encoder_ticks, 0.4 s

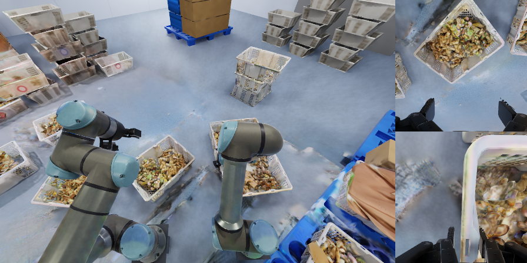R joints 83 -50 120 -148 -92 168, 461 -185 145, -20 -2 -98, 10 -99 0, 34. L joints 73 -126 113 -103 -82 -14, 376 313 703, 45 2 -89, 1 100 2, 88. Camera -41 8 1238, 63 -1 -78, -3 -100 -1
2994,1474,3414,360,997,3960,34,2873,617,3332,873,1117,1888,88

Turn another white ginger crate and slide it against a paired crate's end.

2996,1418,3404,428,997,3962,87,2873,617,3332,873,1117,1888,88
